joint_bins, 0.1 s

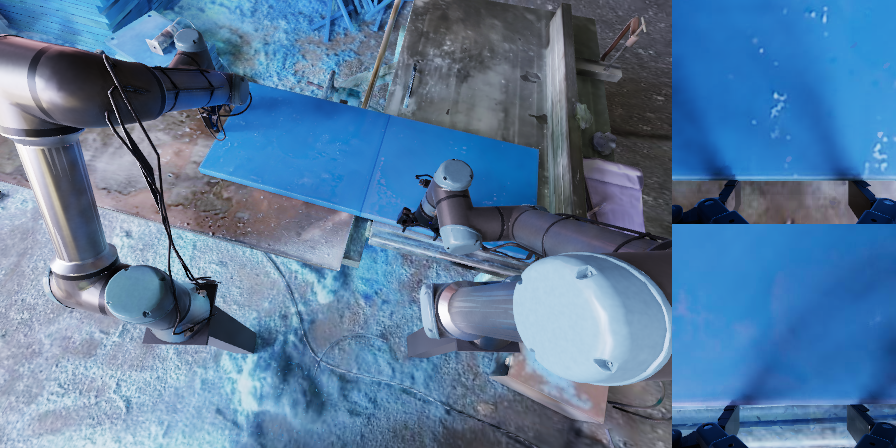R joints 94 -102 154 -142 -90 -160, 245 -249 18, 0 0 -100, -28 -96 0, 88. L joints 78 -57 96 -130 -90 -86, 652 398 17, 1 0 -100, -96 27 -1, 88. Camera -162 5 908, 44 -1 -90, 2 -100 2

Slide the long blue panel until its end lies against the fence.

124 125 129 130 128 123 255 127 127 129 129 128 126 255
